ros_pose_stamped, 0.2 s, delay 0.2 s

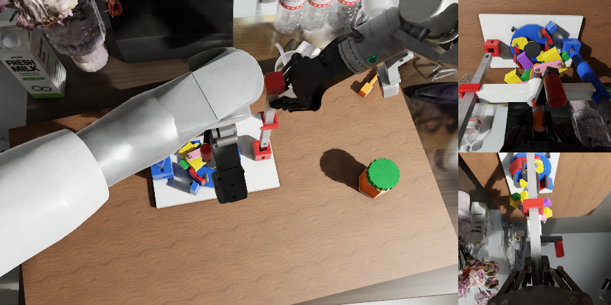R 469 -126 341, 4 70 -72, -100 6 0, 14. L 476 -19 304, 27 2 -96, -3 100 2, 16. Camera 169 19 1042, 31 -7 -95, -23 -97 0
right_pose: {position: {x: 0.4691, y: -0.1262, z: 0.3409}, orientation: {x: -0.637, y: 0.673, z: 0.258, w: 0.273}}
right_gripper: {position: 0.0140}
left_pose: {position: {x: 0.4764, y: -0.0188, z: 0.3035}, orientation: {x: -0.015, y: 0.990, z: 0.011, w: 0.137}}
left_gripper: {position: 0.0161}

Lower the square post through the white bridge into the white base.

right_pose: {position: {x: 0.4686, y: -0.1252, z: 0.3312}, orientation: {x: -0.639, y: 0.673, z: 0.257, w: 0.271}}
right_gripper: {position: 0.0000}
left_pose: {position: {x: 0.4765, y: -0.0187, z: 0.3035}, orientation: {x: -0.015, y: 0.990, z: 0.010, w: 0.137}}
left_gripper: {position: 0.0047}
